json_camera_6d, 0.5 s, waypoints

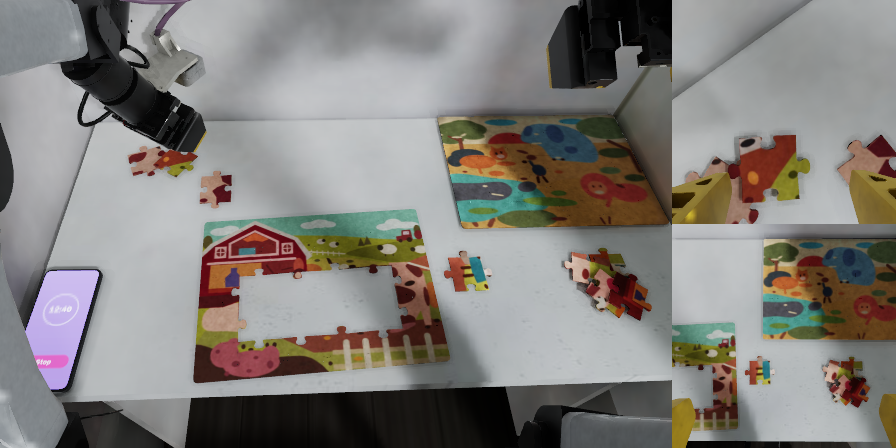R 242 -127 394, -5 8 100, 100 -5 5, 94. L -236 -135 693, 21 24 95, 86 42 -30, 61. Camera 571, 2 -56 -83
{"right": {"position": [0.242, -0.127, 0.394], "rotation": [-0.052, -0.995, 0.080, 0.998, -0.048, 0.050], "gripper": 0.094}, "left": {"position": [-0.236, -0.135, 0.693], "rotation": [0.472, -0.873, 0.119, 0.855, 0.421, -0.302], "gripper": 0.061}}

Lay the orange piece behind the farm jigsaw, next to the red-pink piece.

{"right": {"position": [0.242, -0.127, 0.394], "rotation": [-0.052, -0.995, 0.080, 0.998, -0.048, 0.050], "gripper": 0.094}, "left": {"position": [-0.245, -0.139, 0.706], "rotation": [0.454, -0.885, 0.104, 0.873, 0.419, -0.251], "gripper": 0.062}}
